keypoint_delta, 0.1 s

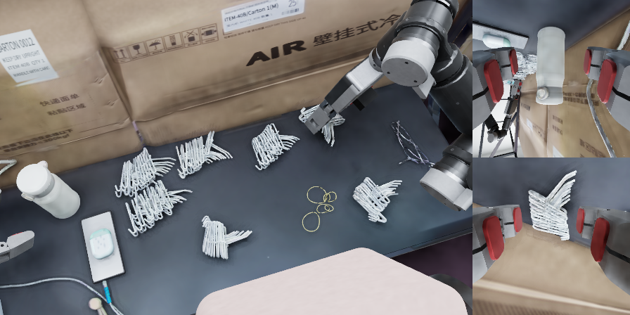R 215 840 480, -13 98 16, -77 0 -63, 89. L -447 803 221, 62 54 57, -68 0 73, 106. Camera 897, 0 92 40, 100 0 0

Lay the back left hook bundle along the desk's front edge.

R499507500496500498503500504 L500500500
